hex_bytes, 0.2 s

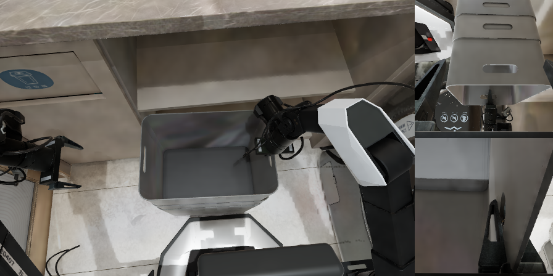R 180 781 257, -6 100 1, 100 6 5, 4. L -339 686 190, 46 89 5, -10 0 100, 100. Camera 1183, 0 93 37, 100 0 0

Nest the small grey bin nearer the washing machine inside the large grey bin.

8057FC7F78037F27FF92380080080080080080000D
